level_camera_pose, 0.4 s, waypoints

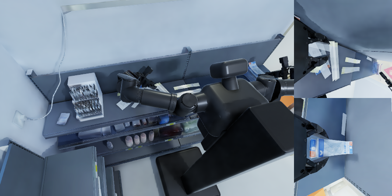R 1016 926 962, -21 72 66, 96 1 29, 76. L 64 973 876, 62 71 34, 48 0 -88, 48. Camera 1027, 0 80 60, 100 0 0
R754731490479572566596501529076 L516743469562571534548500412048

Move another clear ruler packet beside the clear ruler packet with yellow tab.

R754733491480572566596501529062 L516745471562571534548500412047
